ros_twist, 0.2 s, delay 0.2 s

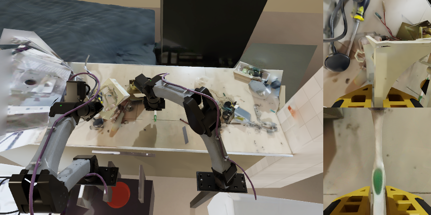R 337 27 58, 23 -4 -97, 4 -100 5, 12. L 253 274 174, 59 -8 -80, 50 -75 44, 5. Camera -193 -21 877, 55 2 -84, 5 -100 1

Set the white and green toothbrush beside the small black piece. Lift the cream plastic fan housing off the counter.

right_twist: {linear: {x: -0.122, y: 0.038, z: 0.043}, angular: {x: 0.03, y: -0.01, z: 0.40}}
right_gripper: {position: 0.008}
left_twist: {linear: {x: 0.036, y: 0.014, z: 0.030}, angular: {x: -0.28, y: -0.34, z: 0.04}}
left_gripper: {position: 0.001}
